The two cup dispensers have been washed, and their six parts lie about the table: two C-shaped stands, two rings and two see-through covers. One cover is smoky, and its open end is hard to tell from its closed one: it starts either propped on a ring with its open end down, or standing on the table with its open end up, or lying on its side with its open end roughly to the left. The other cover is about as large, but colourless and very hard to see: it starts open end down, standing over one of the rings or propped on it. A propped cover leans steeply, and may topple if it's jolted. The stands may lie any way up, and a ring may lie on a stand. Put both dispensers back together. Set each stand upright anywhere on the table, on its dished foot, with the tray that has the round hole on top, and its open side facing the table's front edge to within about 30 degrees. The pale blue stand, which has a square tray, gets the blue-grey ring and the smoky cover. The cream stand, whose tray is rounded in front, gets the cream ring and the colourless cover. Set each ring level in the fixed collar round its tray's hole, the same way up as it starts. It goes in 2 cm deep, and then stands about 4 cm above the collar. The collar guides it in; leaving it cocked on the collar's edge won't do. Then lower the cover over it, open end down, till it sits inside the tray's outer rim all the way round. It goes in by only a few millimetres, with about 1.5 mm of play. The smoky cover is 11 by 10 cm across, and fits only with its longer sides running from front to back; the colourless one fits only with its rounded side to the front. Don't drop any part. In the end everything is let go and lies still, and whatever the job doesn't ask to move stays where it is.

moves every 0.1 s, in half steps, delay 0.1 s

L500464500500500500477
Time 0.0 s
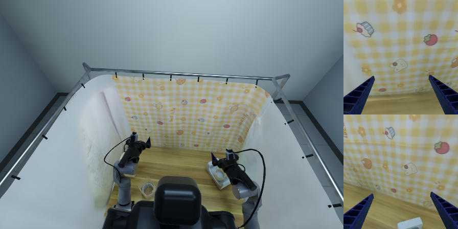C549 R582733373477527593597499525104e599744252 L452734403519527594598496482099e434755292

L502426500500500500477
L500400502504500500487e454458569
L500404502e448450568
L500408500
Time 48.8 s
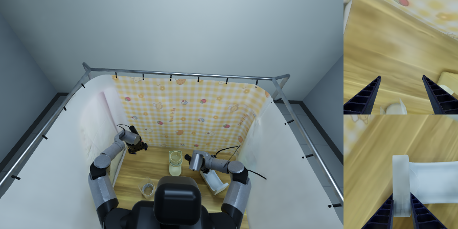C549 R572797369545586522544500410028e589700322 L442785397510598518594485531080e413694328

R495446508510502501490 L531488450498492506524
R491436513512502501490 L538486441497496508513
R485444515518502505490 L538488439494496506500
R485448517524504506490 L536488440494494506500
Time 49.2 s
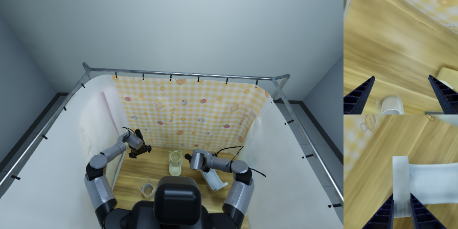C549 R570786371544585530541511409027e592695321 L449782385504599516592490539103e411689326

R483452517524504504490 L536488441497494508500
R481458517524504504490 L536486441497494508500
R481462519526504504490e511504491 L534488438496494506500
R485464517524504504490e511506491 L534490440496494506500
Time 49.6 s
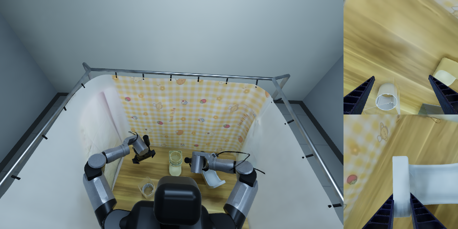C549 R567777375542579544537529412027e594693319 L457779372498599514589496545103e411686326

R485470511524504506490 L532492438496492506500
R487470513526504506490 L534492436498490506500
R489474511522504505490 L530494438498492506500
R493476511522504505490 L528498436498492506500
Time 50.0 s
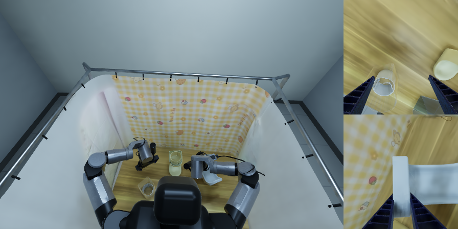C549 R565772377540573555533544416027e596694318 L462778361493599512586500551103e412684327

R493478511524504506490 L524502432500488504500
R494482506524504506490 L522502432500490504500
R496484506524504506490 L512506431502490504500
R496486504524504506490 L505512429506490504500e500512502
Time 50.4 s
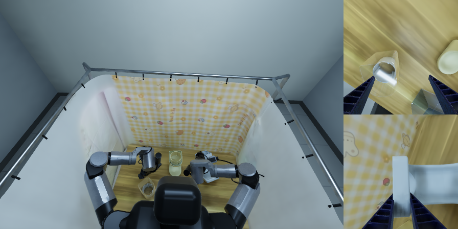C549 R563768379539563567527562427027e597696317 L466778347488598513579501561103e414683328

R498488504522502507490 L499514428506492506500e502516504
R496490504522502507490 L497516428506494506500
R498488504524504506490 L491518428508494505500
R498488504524504506490 L485522429506494506500
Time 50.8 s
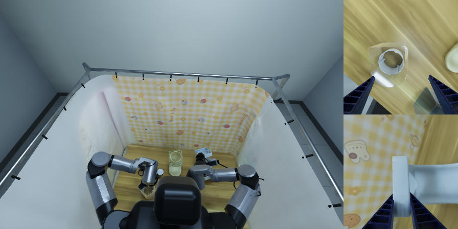C549 R563766380537554576522574437027e598699316 L465781335484597519575500566103e415685328

R500488502529504508490 L491514456
R500488500535502512490 L497504484
R503496490535500512490
R511500483535500512490
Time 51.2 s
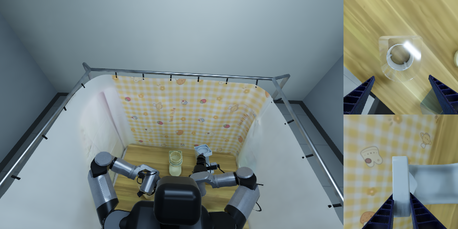C549 R563764380534534588514591460027e600707313 L464783329483597519574500567103e416687329

R515506477535498512490
R518510473533498512490
R522516470533496512490e524570440
R522516470535496510490e523574430
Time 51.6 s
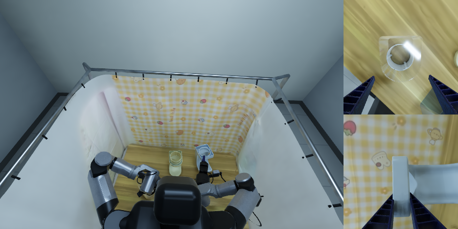C549 R564764376528516595506598482027e601715307 L464783329483597519574500567103e416687329

R523516478518502507490
R511516491510502503490
R504512498510500503490e502534468
R508518495508500501490e505536462
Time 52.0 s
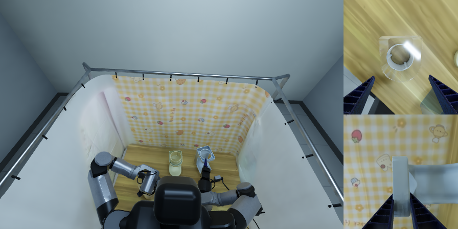C549 R566769373527507596503600492027e603724299 L464783329483597519574500567103e416687329

R512514495508502501490
R506508498508500501490
R504506498506500502490
R504508498506500502490e500524472
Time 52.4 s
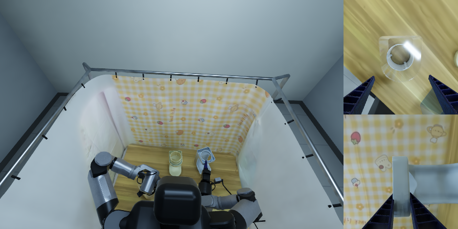C549 R567772372526503597502600496027e604729294 L464783329483597519574500567103e416687329

R504508498506500502490e500526466
R508506497
R504498500
R500492502
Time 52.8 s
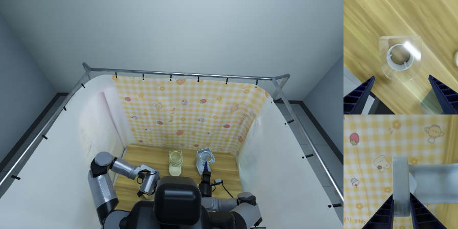C549 R568774371526502597501600497027e604732291 L464783329483597519574500567103e416687329

R502492502
R502492502
R502492502
R502494502
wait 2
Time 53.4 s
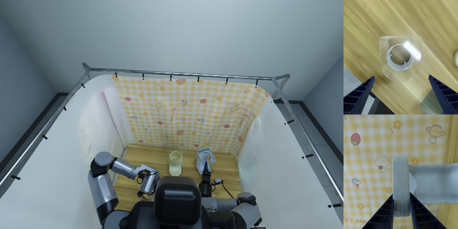C549 R568774372526501596501600498027e603732291 L464783329483597519574500567103e416687329

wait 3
R500504500498504500490
R500506500494506500490
R498508500492506499490
R500506500494508498490e495516484
R498506500e497518478
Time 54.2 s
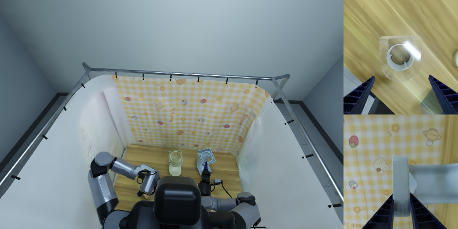C549 R568775372532505595502600494027e602733290 L464783329483597519574500567103e416687329

R500510498
R500510500
R498510500
R498510500
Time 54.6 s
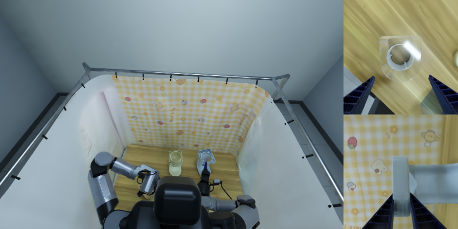C549 R568776372532505595501600494027e602736288 L464783329483597519574500567103e416687329

R500510500e501512480
R500508500e501510480
R502506500
R500504500
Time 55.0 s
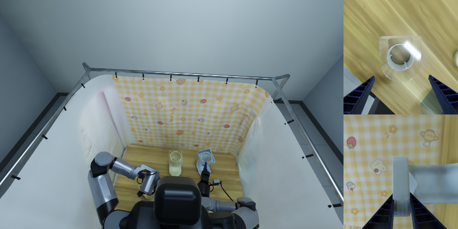C549 R568777372532505595501600495027e601737286 L464783329483597519574500567103e416687329

R500504500
R500504500
R498504498
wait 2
R500502500498498500540
R500502500498500500540
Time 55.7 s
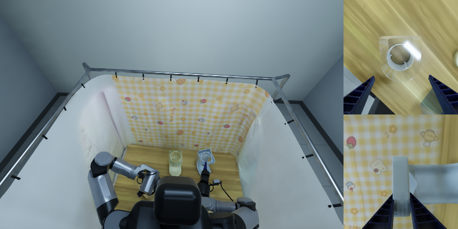C549 R568777372532505595502600494046e601737286 L464783329483597519574500567103e416687329

R500500500500500500534
R498500500500500500514
hold
hold
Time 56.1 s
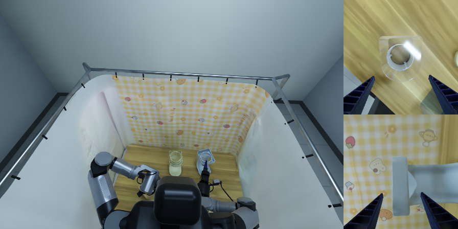C549 R568777372532506595501600494069e602737285 L464783329483597519574500567103e416688329

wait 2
R490498471 L498510500
R480496443 L498520502
R483500457 L498516500
R485500459e497520456 L498516500
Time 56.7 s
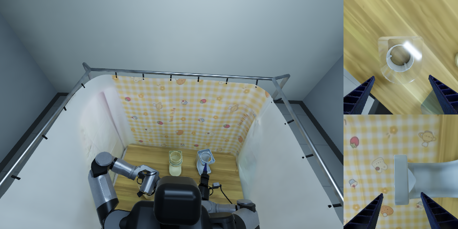C549 R566776364532505595502600494069e601739281 L464785330483597520574500567103e416689329

R482494443e496526440 L498522502500502498500
R489504457 L496522500
R497502488 L496518502
L496518504
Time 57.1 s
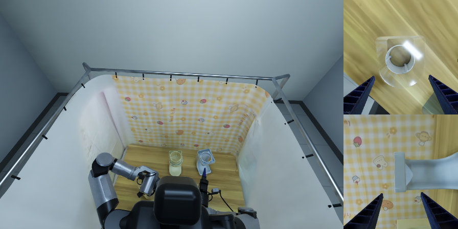C549 R564776357532506595502600493069e601741275 L463788330484597520575499566103e415691329

Re496510476 L496518502
Re496510472 L498518502
R504500498 L498518502
L496524504
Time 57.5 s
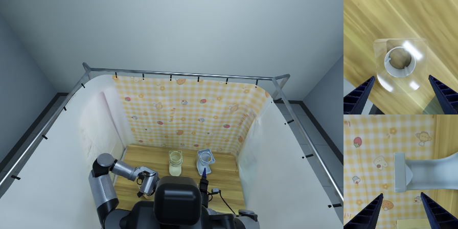C549 R564776357532506595501600493069e601742272 L463792331484597520575499566103e415693329

L494532504
Re497508478 L494532504
Re494508476 L494528502
L496522502e494528494
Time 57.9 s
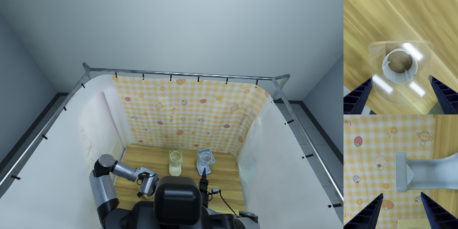C549 R564776357532506595502600493069e601743271 L462798332484597520575499566103e415696329

L498514500e492524495
L500512502
L500512504
L500514502
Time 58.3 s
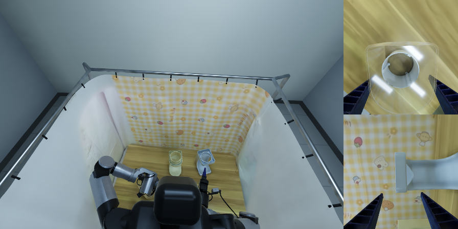C549 R564776357532506595502600494069e601743270 L461800333483597520575499566103e414700328

Re495506484 L498516502
Re495506484 L498516502
L498510500498500500472
L500504500498500500472
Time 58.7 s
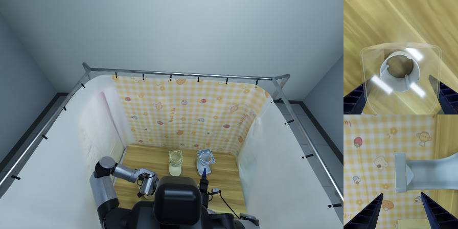C549 R564776357532506595501600493069e600743268 L461803333483597519575500566093e414701328

L500502500500500500482
L500502500500500500482e496510496
L500502500500500500482
hold
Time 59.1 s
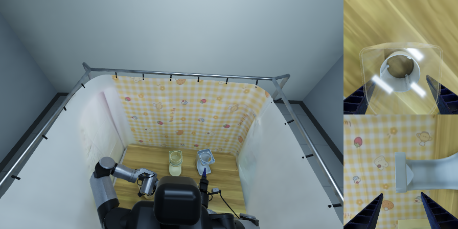C549 R564776357532506595502600494069e600743268 L461803333483597519575500566094e414702327

hold
hold
hold
R494508500495496488534 L500472500
R488514499488492477534 L500442502
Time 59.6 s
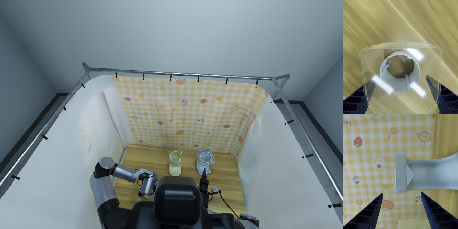C549 R563777357531506595508599491091e601743268 L460799332483597518574501567094e413699327

R490514501489492481520 L505444508
R490512501489492483500 L505444508
R488514501486490475500 L502434502
R490510501489492483500 L505446508
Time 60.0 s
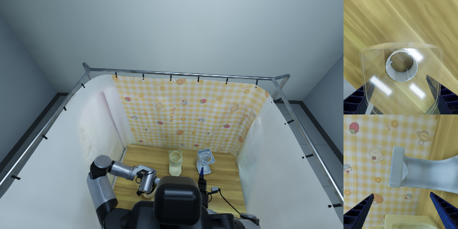C549 R561780357526511596524596483102e602742270 L461787333483597518574500567094e412692327

R490510501489494483500 L511448511504504498490
R488514501486492475500 L513438513
R490512501491492483500 L513448515
R492510501491492487500 L517452521502506498490
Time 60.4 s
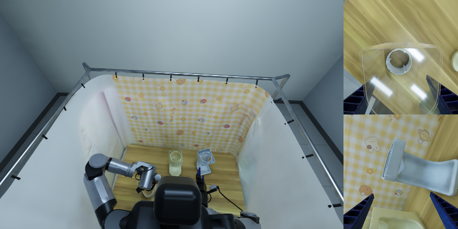C549 R559782357523514596537590478102e602741271 L463778334484597519575499566094e411686326

R490512499489492481500 L524442523502508498490
R488510501489492479500 L530432534504506496490
R494506500493496488500 L517460521
R492506501493496490500e498502498 L520462525504504498490
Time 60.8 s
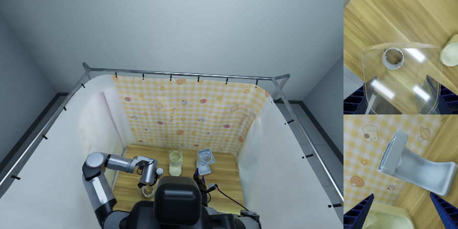C549 R557784357521519596549583474102e602741272 L467768338487597520578498562094e413680326

R490512501491494483500e498502498 L528452526502508498490
R490514499489492481500 L538440536504510496490
R494508500493496488500 L524464523502506498490
R494506500493496488500 L524464525504506498490
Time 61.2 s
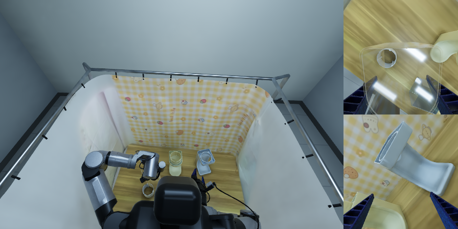C549 R555786357519522596559575471102e602741273 L472759343489597521581496558094e415676327

R492512501489494483500 L530454528502508498490
R488510501489492481500 L541442537504510498490
R492504501495496490500 L524464523502506498490
R492506501493496490500 L526468526504508500490
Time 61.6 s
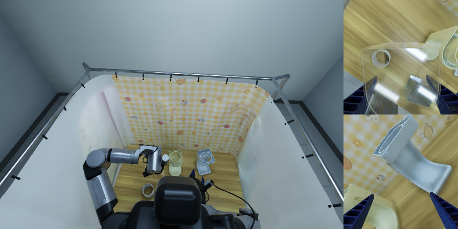C549 R553789357518527595570564468102e602741275 L478750348491597523585495552094e420672328

R490510499489492483500 L534462536504512502490
R486510499489490481500 L545452543506514502490
R492506501495496490500 L526470526504508502490
R488504499493494490500 L528478528504510502490
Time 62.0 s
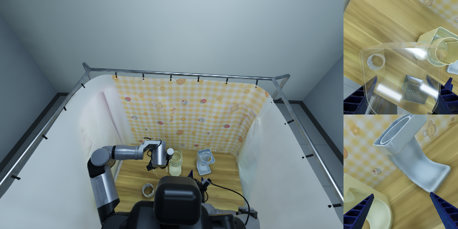C549 R551791356516532594578554468102e601741277 L485743355492596526589495545094e427670330

R484506497489490485500 L539476540504518504490
R478504497487488483500 L547470549506520506490
R476504496487486485500 L549472549504520504490
R472502494487484487500 L553478549500522502490
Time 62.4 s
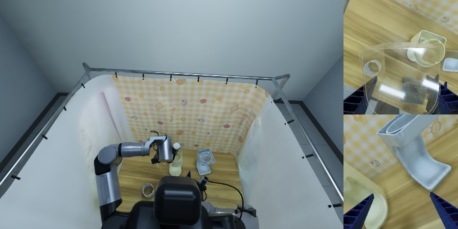C549 R546792355511539591587541472102e600740280 L495739364493595529595498530094e436670331

R471502492487484487500 L551482549500522502490
R467500492485484487500e497498510 L553490547498524502490e556500504
R465500490485482485500e495500512 L555496546494526500490e560506504
R470498494487484491500 L543500537494518500490
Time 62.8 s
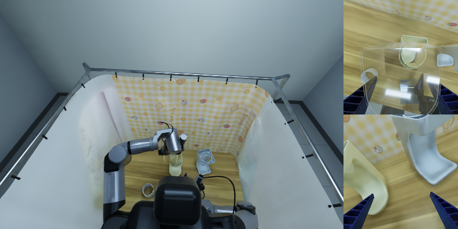C549 R541793353505547588593530478102e600740283 L505737372497596528599500512094e446671332

R467500492485484489500 L534522532494514500490
R463498490483480485500 L534544530494518500490
R470496496489486491500 L521540521496510500490
R470496496489484489500 L505516510
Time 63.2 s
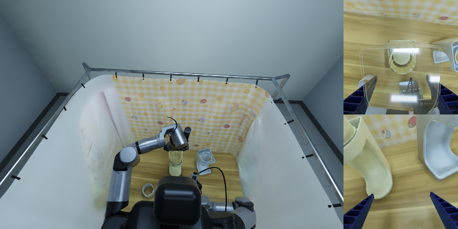C549 R534793352500556583597520487102e598739289 L511743377499597524600500502094e454674333

R459502489483478483500
R453496491481476483500
R453498491481476481500
R453496491483476481500e464504534
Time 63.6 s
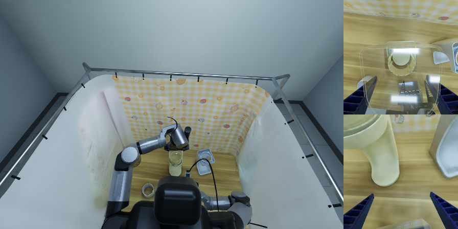C549 R524794348494569572600504505102e592738297 L511744378499597525600500502094e455675333

R451498489483474483500e462502533
R453500489485472487500
R451498493487468489500
R451500491491466491500
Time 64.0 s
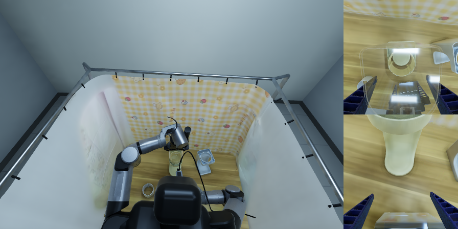C549 R513794345486578561596496528102e587737303 L511744378500597525600500502094e455676333

R451498493496466494500
R453502487496464496500
R453502491496464496500
R455504491496464496500
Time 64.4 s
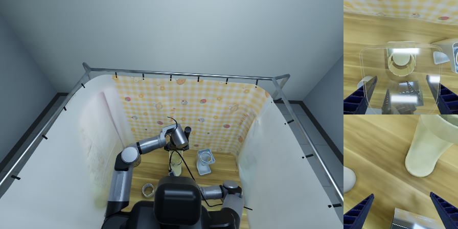C549 R504795342474580554586495550102e584734308 L511744378499597525600500502094e455676333

R453502491498464498500e493488514
R455502489498464496500e491490515
R453500489496464496500
R453498491496464498500
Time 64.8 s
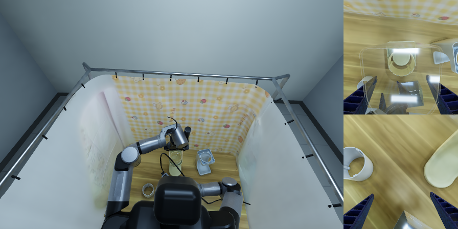C549 R494795339462582542569495572102e582731312 L511744378499597525600500502094e455676333

R453500493496464498500
R455502491498464496500
R455502493498464496500
R455502491496464496500
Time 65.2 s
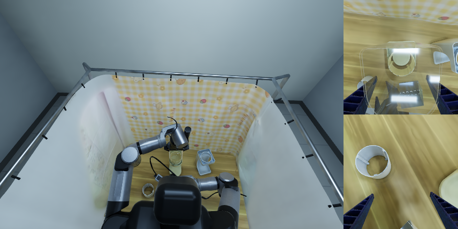C549 R483795336453584527546496589102e578727317 L511744378499597525600500502094e455676333

R455502493498466496500e467486520
R457502493498468498500e467492516
R464500494496474498500
R474500500498480498500
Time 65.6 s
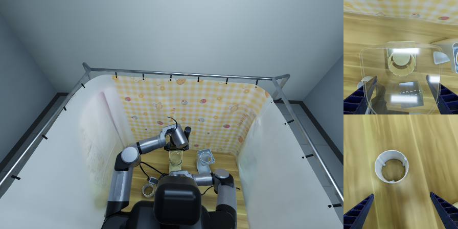C549 R474796333450585513523498597102e572724321 L511744378499597525600500502094e455676333

R486500503500490498500
R490502501500492498500
R488502497498488498500
R486502499498488498500
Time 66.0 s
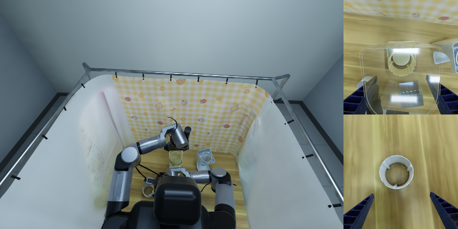C549 R470795333449586507512499599102e567722323 L511744378499597525600500502094e455676333

R488502501500490498500
R488500499500492500500
R488500499498490500500
R490502499498492498500
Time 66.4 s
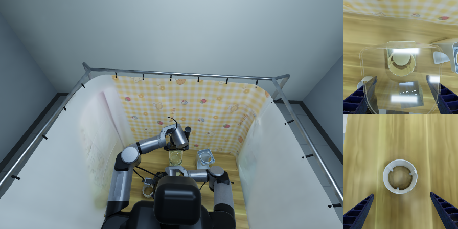C549 R468796332449586503505500600102e565721324 L511744378499597525600500502094e455676333

R496500502
hold
hold
hold
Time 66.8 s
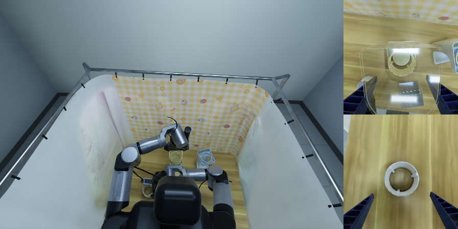C549 R467795332449586502504500600102e564721324 L511744378499597525600500502094e455676333

hold
L502508500
L504516502502502500490
L502524502
L498528500
L498528500
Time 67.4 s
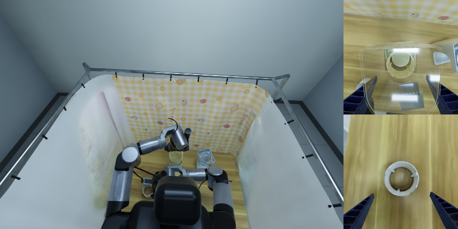C549 R467795332450586502504500600102e564721324 L512747378500597525600500501094e455677334

L500524498
L500520498
L500514500
L500512500
